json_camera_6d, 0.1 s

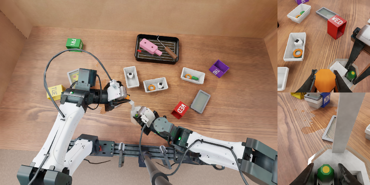R -5 111 747, -73 -34 59, 59 -75 30, 27. L -52 25 674, 85 7 53, 15 92 -36, 20. Camera 858, 1 -37 -93
{"right": {"position": [-0.005, 0.111, 0.747], "rotation": [-0.336, -0.567, -0.752, 0.592, -0.748, 0.300], "gripper": 0.027}, "left": {"position": [-0.052, 0.025, 0.674], "rotation": [0.512, -0.388, -0.767, 0.152, 0.919, -0.363], "gripper": 0.020}}

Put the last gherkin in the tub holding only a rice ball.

{"right": {"position": [-0.005, 0.111, 0.747], "rotation": [-0.336, -0.567, -0.752, 0.592, -0.748, 0.300], "gripper": 0.023}, "left": {"position": [-0.052, 0.025, 0.674], "rotation": [0.510, -0.388, -0.767, 0.151, 0.919, -0.364], "gripper": 0.000}}
